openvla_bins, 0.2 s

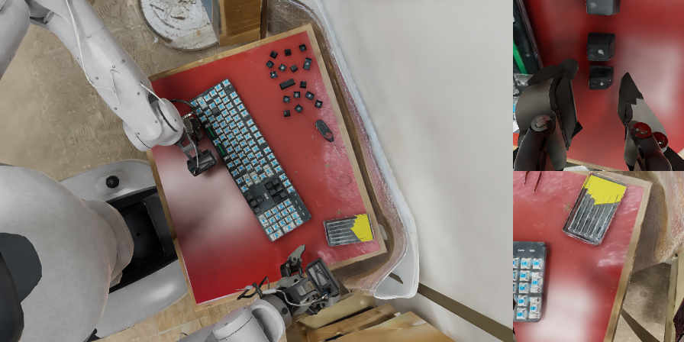R 141 217 877, 67 -38 63, 54 84 -8, 121. L -182 -98 1059, 13 -1 99, -86 51 11, 27. Camera 1068, 0 -7 -100

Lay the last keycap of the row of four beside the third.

128 128 128 128 128 128 255 138 120 109 124 123 129 48
